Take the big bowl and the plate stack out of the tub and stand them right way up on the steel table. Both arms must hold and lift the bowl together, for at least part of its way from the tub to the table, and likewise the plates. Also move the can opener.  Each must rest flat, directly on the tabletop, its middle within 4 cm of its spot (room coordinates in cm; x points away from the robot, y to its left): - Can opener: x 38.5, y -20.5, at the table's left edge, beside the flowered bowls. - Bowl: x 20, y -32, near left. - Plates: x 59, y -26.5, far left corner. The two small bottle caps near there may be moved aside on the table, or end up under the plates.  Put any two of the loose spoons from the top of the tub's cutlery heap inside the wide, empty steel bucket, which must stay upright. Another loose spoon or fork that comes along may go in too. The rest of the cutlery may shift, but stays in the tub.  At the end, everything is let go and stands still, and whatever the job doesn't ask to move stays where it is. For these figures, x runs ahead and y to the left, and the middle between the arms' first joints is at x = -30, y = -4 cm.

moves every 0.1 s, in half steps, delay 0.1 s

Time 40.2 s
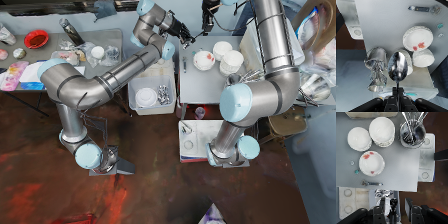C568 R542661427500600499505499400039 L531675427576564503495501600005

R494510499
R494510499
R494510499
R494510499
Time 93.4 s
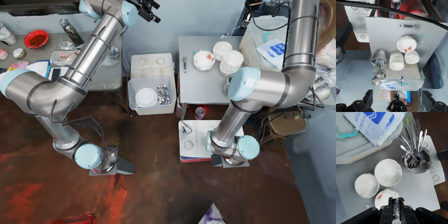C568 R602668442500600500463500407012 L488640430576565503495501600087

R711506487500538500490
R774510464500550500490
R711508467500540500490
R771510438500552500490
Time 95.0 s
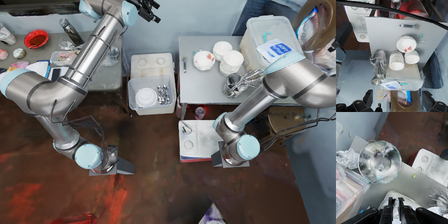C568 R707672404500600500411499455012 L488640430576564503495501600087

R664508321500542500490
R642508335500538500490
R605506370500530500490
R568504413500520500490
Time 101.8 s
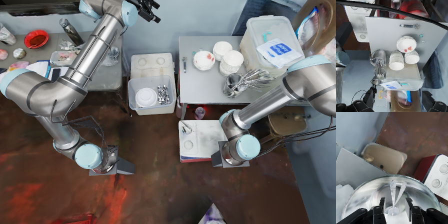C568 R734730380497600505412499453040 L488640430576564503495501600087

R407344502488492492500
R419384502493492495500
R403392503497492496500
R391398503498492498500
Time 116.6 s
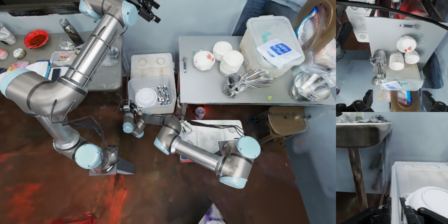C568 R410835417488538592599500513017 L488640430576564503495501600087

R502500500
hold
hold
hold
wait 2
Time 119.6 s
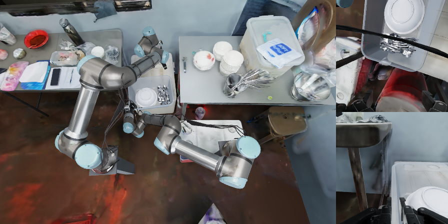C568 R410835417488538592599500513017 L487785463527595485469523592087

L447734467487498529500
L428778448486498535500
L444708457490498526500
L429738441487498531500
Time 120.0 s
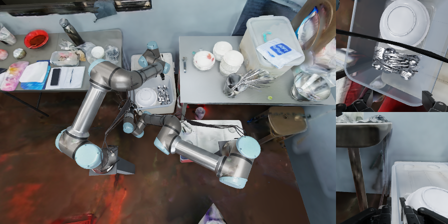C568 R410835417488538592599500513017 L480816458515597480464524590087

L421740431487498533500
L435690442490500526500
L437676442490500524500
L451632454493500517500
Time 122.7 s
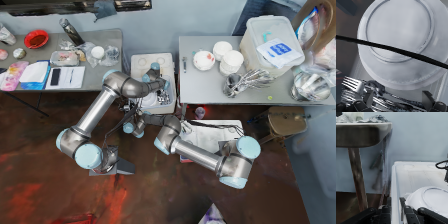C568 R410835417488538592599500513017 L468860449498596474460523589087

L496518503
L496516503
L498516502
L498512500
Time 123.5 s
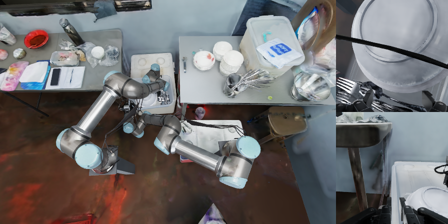C568 R410835417488538592599500513017 L468864449498597474459523588087

L492504491500494502500
L492504489498494502500
L492504489498492502500
L492502489498492502500
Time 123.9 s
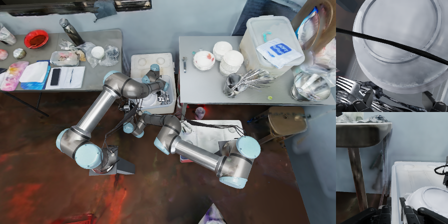C568 R410835417488538592599500513017 L467864448499597474457523587087

L492502489498492502500
L492502487498492502500
L490500488499492504500
L489496486499490504500
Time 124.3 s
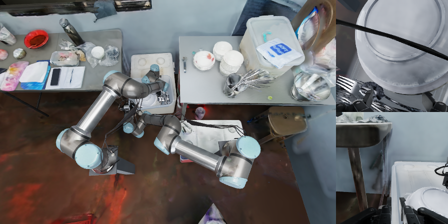C568 R410835417488538592599500513017 L467864447499596474454523586087

L490496488501492504500
L492496491500494502500
L493496495
L495498497
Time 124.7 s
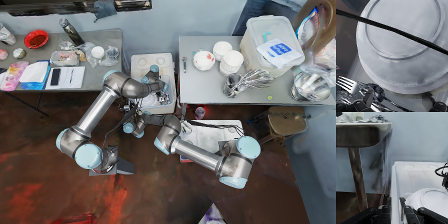C568 R410835417488538592599500513017 L466864446499597474451522584087

L495498497
L495498497
L495498497
L495498497
L495498495
L493498493
L492496491507500503500
L490494492515502503500
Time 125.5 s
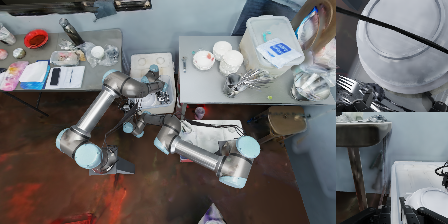C568 R410835417488538592599500513017 L466864446499597475451522584087

L490490492523502504500
L488490492527502503500
L488490492526502508500
L488490492524500512500
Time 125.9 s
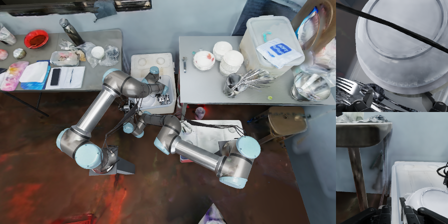C568 R410835417488538592599500513017 L466863446498599485452512587087

L486492492521500517500
L486492492518498519500
L486494492516498520500
L486494492516498522500
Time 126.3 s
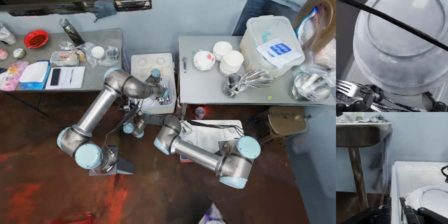C568 R410835417488538592599500513017 L466861446492599494451501587087

L486494492516498522500
L486496492516498522500
L484496493516498522500
L484496493516498522500
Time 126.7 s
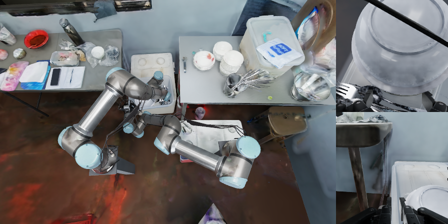C568 R410835417488538592599500513017 L465860446483599501451491587087

L484496491516498522500
L484496491516498522500
L482496491516500522500
L480496491518502523500
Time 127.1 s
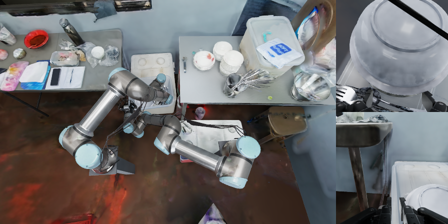C568 R410835417488538592599500513017 L464860446475597509452480585087

R503500504 L480498489519506525500
R503500504 L478498490519508525500
R503500504 L478498490516508524500
R503500504 L480498491514510522500
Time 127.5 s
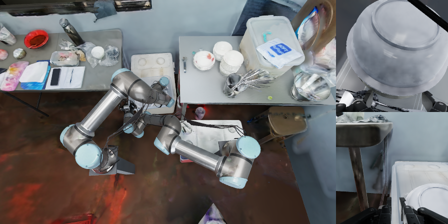C568 R410835417488539591599500513017 L463859446467593517456469584087

R505500503 L480500491514510520500
R505500503 L482502491511510518500
R505500503 L485498497511510516500
R505500503 L489496498509512515500
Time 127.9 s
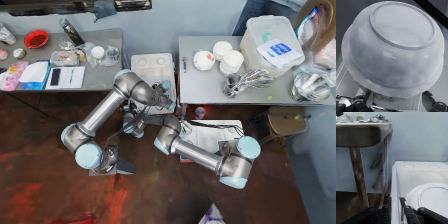C568 R410835417488538591599500513017 L462858445461589525463460584087

R505500503 L492492501506514513500
R505500503 L497488507506518511500
R505500503 L497490507504514510500
R505500503 L499490506503510506500
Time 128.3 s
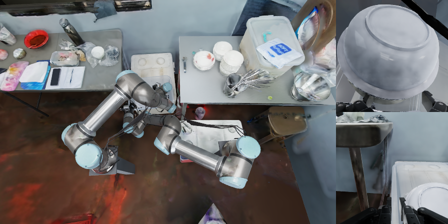C568 R410835417488538592599500513017 L461857446458586530470456585087

R505500503 L496494503501506504500
R505500503 L496496501
R505500503 L496498501
R505500503 L496498501
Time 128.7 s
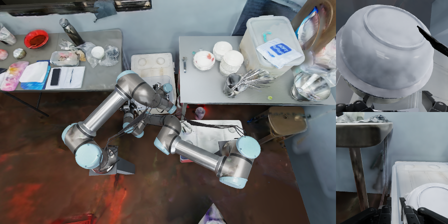C568 R410835417488538592599500513017 L461857446458585531472455585087

R505500503
R505500503
R505500503 L494490501498498502500
R505500503 L490482502496494503500
R505500503 L486476502494492503500
R505500503 L485468505492490503500
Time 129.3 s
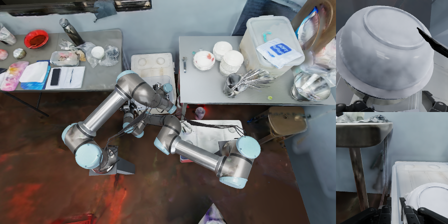C568 R410835417488538592599500513017 L461856446457585530472456585087

R505500503 L485466507492490503500
R505500503 L483464507493488505500
R505500503 L482464503495486505500
R505500503 L480466501497484505500
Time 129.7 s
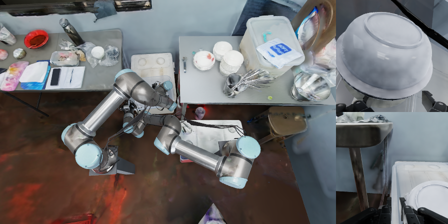C568 R410835417488538592599500513017 L459853446454585525469458585087

R505500503 L478466500499482504500
R505500503 L477468498499480506500
R505500503 L477468498501480506500
R505500503 L475468498501480506500
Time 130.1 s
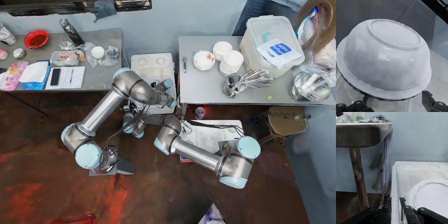C568 R410835417488538592599500513017 L457849445450584521464458583087

R505500503 L473468497505472505500
R505500503 L470470493507466505500
R505500503 L468470489511460504500
R505500503 L467472487511456504500
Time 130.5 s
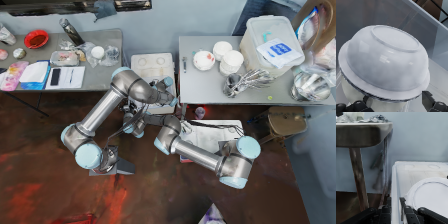C568 R410835417488538592599500513017 L454846445446583517455456578087

R505500503 L465472486513454504500
R505500503 L465472486513452504500
R505500503 L465472486513452504500
R505500503 L467472485513452504500
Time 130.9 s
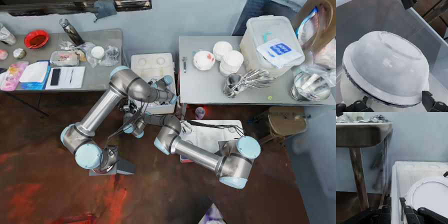C568 R410835417488538591599500513017 L450843443442581510443451565087

R505500503 L469474483517448503500
R505500503 L472474481523446504500
R505500503 L474476478527442505500
R505500503 L475476476530440507500
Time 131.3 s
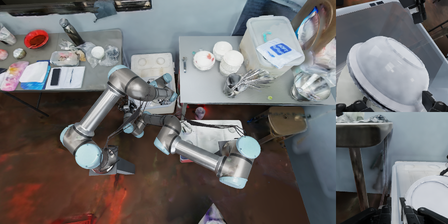C568 R410835417488538591599500513017 L447841441440580504432446551087

R504500501 L475476474530438507500
R504500501 L475478472530438507500
R504500501 L475478472530436507500
R505500503 L475478472530436507500
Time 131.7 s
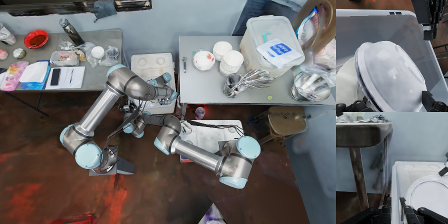C568 R410835417488538591599500513017 L444839437437578497424439522087

R505500503 L476474478526450510500
R505500503 L479470485520462511500
R505500503 L480466491515474514500
R505500503 L483464495513482514500
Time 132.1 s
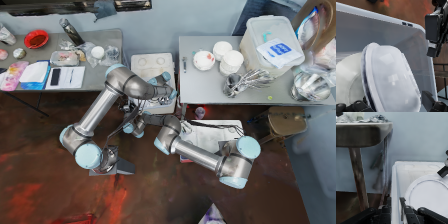C568 R410835417488538591599500513017 L441836434435576492424435500087

R505500503 L484464499511486514500
R504500501 L486462498509488515500
R504500501 L490462500507492515500
R504500501 L492460501505494515500
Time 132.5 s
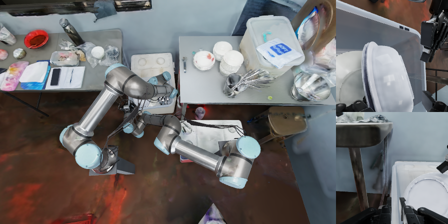C568 R410835417488538591599500513017 L439833433431572491429430493087

R504500501 L494458501503496516500
R504500501 L494456503501498516500
R504500501 L496456503499500516500
L496456503499500516500
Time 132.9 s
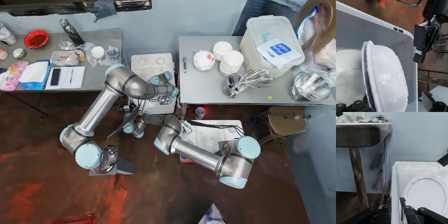C568 R410835417488538592599500513017 L438828433426567490434426492087

L494454503498500514500
L492454501498500513500
L490452502498500513500
L488450502498500513500
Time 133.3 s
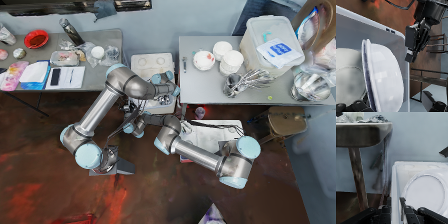C568 R410835417488538592599500513017 L437824433422562490438422492087

L489450504500500512500
L489450504500500510500
L492460503499500508500
L496470503
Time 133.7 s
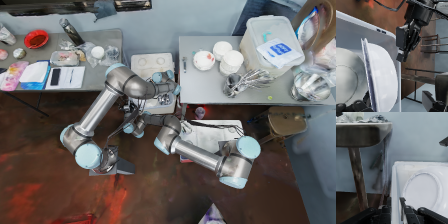C568 R410835417488538592599500513017 L436819433420559490442419493087

L498480502
L500488502
L501490504
L501494504
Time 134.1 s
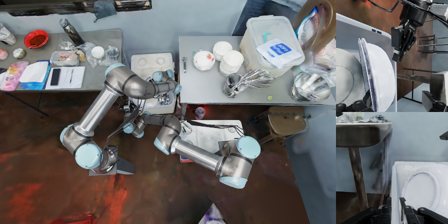C568 R410835417488538592599500513017 L435817433418557489444418493087

L500496502
hold
hold
hold
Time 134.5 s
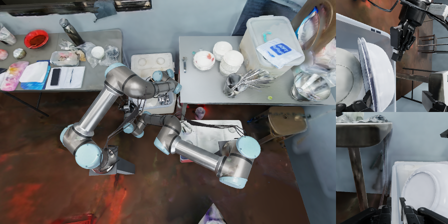C568 R410835417488538592599500513017 L435816434418557490444418493087

hold
L498498498
L495492497
L496492499
L496492499
L496496499
L498498498
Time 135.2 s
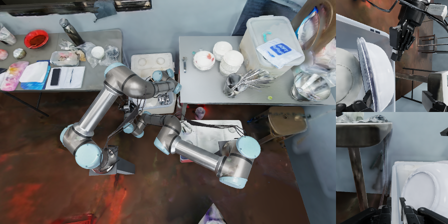C568 R410835417488538592599500513017 L435815434419557490443418493087

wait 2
L492500499
L485500497502500502500
L479500496
L475500494503498504500
L475496494503496506484
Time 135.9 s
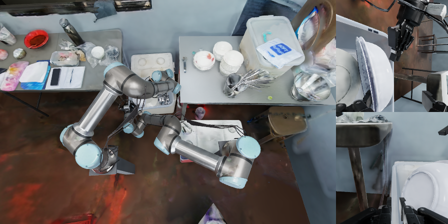C568 R410835417488538592599500513017 L433815433418557490444418493087

L475494494503496506484
L477492496503496506484
L479492496505498505490
L481492497505498505481
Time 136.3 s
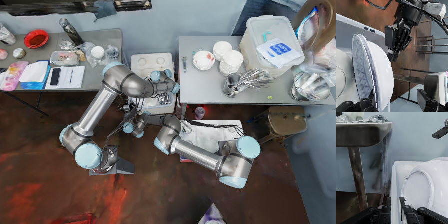C568 R410835417488538592599500513017 L430814432417555489446416491071

L483492497505498505484
L485492497503498506484
L486494498503498504470
L487494498501498504483
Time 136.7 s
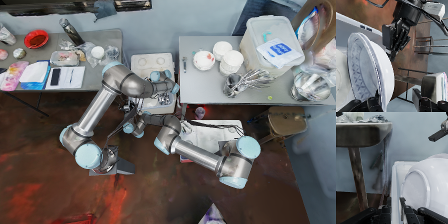C568 R410835417488538592599500513017 L428813432416553490448416489055

L487496498501498504486
L489496498501498504486
L490498500
L492498499
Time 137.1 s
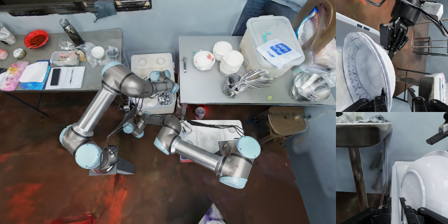C568 R410835417488538592599500513017 L427813432415552489449415488041

L492500499
L492500499500500502487
L492500499500500502487
L492498499502500502487
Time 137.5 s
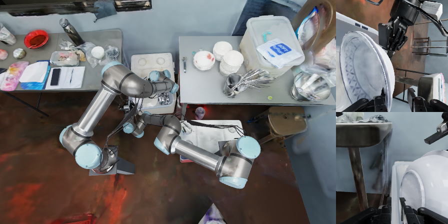C568 R410835417488538592599500513017 L426813432415552489450414488041

L492498499
L492498499502500502500
L492498499
L492498499501500504500
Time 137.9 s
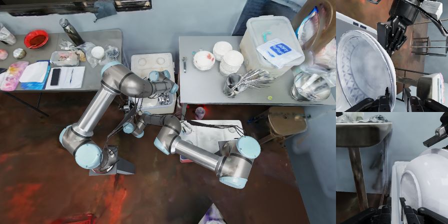C568 R410835417488538592599500513017 L425812431415551489450414487028

L494498499
L496498501500498502491
L496500501500498502491
L498502502500500500491
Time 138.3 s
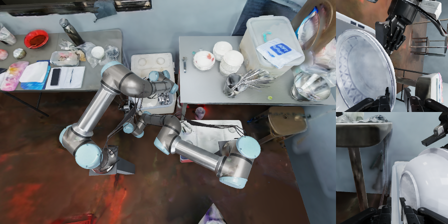C568 R410835417488538592599500513017 L424812431414550489451414487028

hold
L500504500
hold
hold
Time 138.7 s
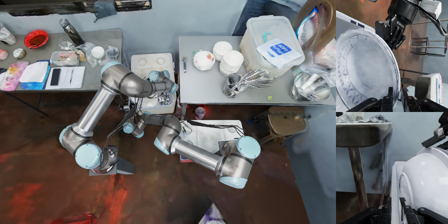C568 R410835417488538592599500513017 L424812432414550489451414487019

hold
hold
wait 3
L500498498500500500481
L500498500500500500481
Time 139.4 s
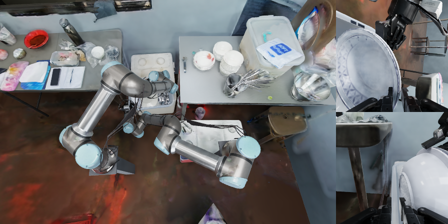C568 R410835417488538592599500513017 L424812432414550489451414487019

L500498500500500500481
hold
L502496502502498500488
L502496502502498500488
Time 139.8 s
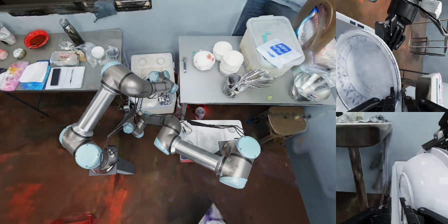C568 R410835417488538592599500513017 L424812431414550489451414488012

L502496502502498500488
L502496502
L500496502
L501496504
L501496504
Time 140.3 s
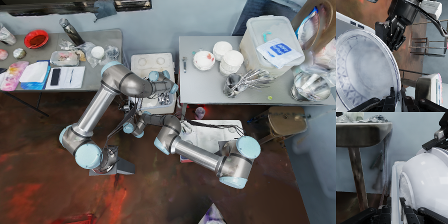C568 R410835417488538592599500513017 L424812431414550489452413487012

L501496504
L501498504
hold
hold
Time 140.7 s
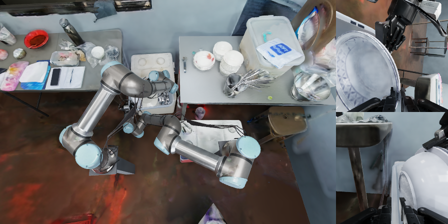C568 R410835417488538592599500513017 L424812431414550489451414487011

hold
hold
R502500502500502500528 L504490499
R502500502500502500528 L508478499
R502500502500502500528 L510472498
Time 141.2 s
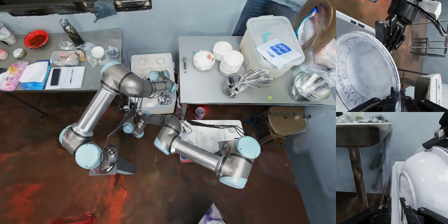C568 R410835417488538592599500513017 L424811432414550489451414486010

R503484493500502500528 L510452498499502494490
R501470484500500500519 L512436498498504490490
R500458478 L508440499498504486490
R497446472 L504452497497504484490
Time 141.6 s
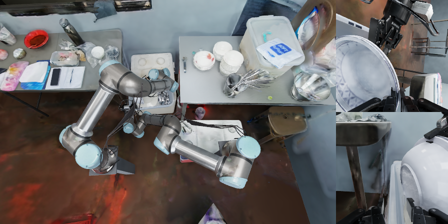C568 R411834416489539592599499512045 L426805432416553490449415487009

R497446472 L500464498497504484490
R497448472 L496474499497504484490
R497448472 L493480497498504486490
R497448472 L491482497498504486490
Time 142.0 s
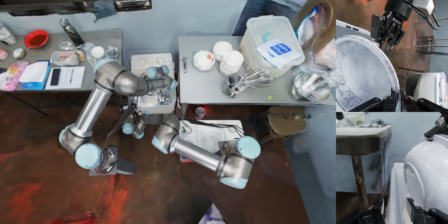C568 R411828413489539591599499512045 L426801432419558491443419488009

R498456476 L493486497498504488490
R500456478499502504500 L491488497498502488490
R502454479499504506500 L491490497498502488490
R506452479497506507500 L492492499498502486490
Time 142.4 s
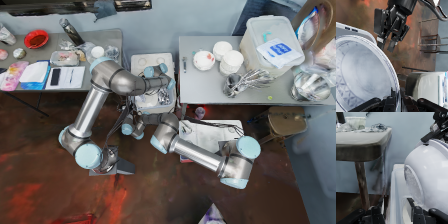C568 R411824411489539591599500512045 L425799433422562492438422489009

R508450476495506509500 L492492499498504486490
R508450476495506509500 L492494499497504484490
R508450476495506509500 L491494497497504484490
R508450476495506509500 L489494498497504484490
